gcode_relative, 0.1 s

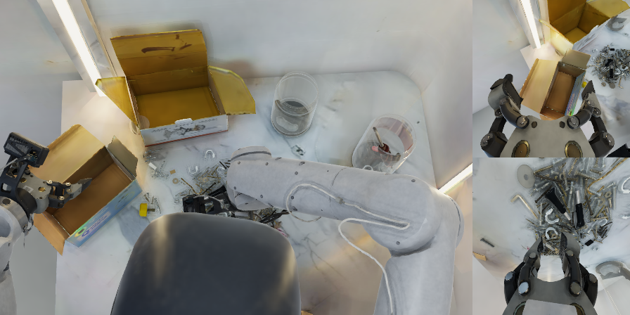R 357 4 40, -4 12 -99, 95 31 0, 32. L 357 349 194, 80 -21 -57, -27 -96 -3, 121. Camera 89 -36 1273, 30 5 -95, 16 -99 0

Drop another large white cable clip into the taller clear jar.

T1 G91 G1 X0.4 Y0.2 Z-4.5 A0.0 B0.0 C0.0 S32.0
